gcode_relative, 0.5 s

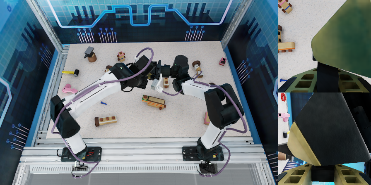R 335 -3 263, 4 100 4, -13 -4 99, 25. L 306 10 235, 57 -12 -81, -30 -95 -7, 13. Camera -165 -2 933, 49 1 -87, -1 -100 -2

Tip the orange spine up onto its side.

T1 G91 G1 X-0.3 Y-12.8 Z0.9 A0.0 B-0.1 C0.1 S53.3
T2 G91 G1 X4.3 Y10.3 Z-1.4 A1.3 B0.5 C0.8 S0.0
